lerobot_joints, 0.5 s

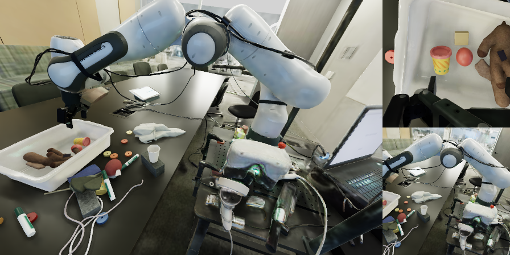R joints 20 61 -12 -63 13 134 -10, 798 175 179, 19 5 -98, -27 96 -1, 84. Camera 193 562 563, 17 -84 -52, -95 -28 15
{"j1.pos": 20.1, "j2.pos": 60.8, "j3.pos": -12.0, "j4.pos": -63.2, "j5.pos": 13.2, "j6.pos": 134.4, "j7.pos": -9.5, "grip.pos": 100}

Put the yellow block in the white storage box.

{"j1.pos": 21.0, "j2.pos": 58.2, "j3.pos": -12.8, "j4.pos": -67.5, "j5.pos": 12.9, "j6.pos": 135.3, "j7.pos": -10.7, "grip.pos": 100}
